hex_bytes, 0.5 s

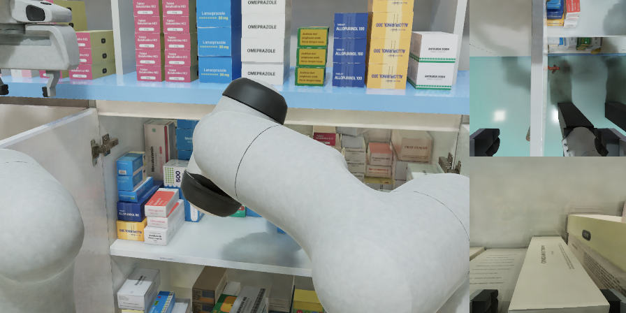R 155 363 1235, 27 24 93, 96 0 -28, 78. L -363 127 811, 0 100 -1, 98 0 -21, 78. Camera 563, 0 29 96, 100 0 0

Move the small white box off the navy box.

80C7FA824800800800006800800800800800800000
